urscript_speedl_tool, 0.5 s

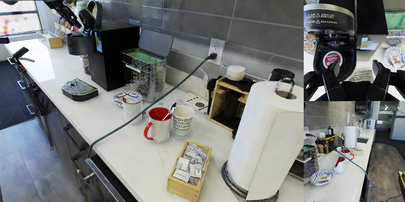R -356 173 969, 42 83 38, 67 0 -75, 64. Camera 528, 1 52 86, 100 -2 0

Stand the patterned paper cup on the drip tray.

speedl(in_tool([0.006, 0.273, 0.056, 0.00, -0.18, 0.18]), a=5)
rq_move(158)
